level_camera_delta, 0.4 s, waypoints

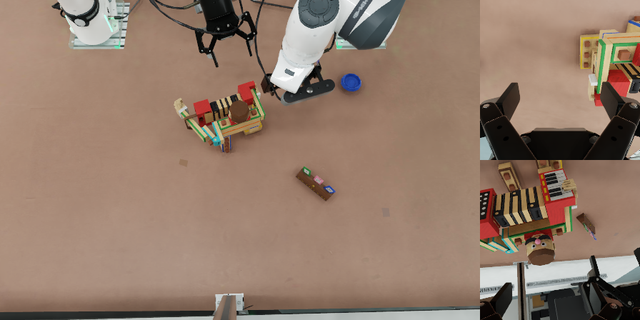R -3 709 508, 31 67 -67, 95 -21 23, 88. L 142 773 471, 0 99 15, -95 5 -30, 88. Camera 1050, 1 95 32, 100 -2 0

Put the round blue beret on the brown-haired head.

R525457510553513473500 L644565567519505511499
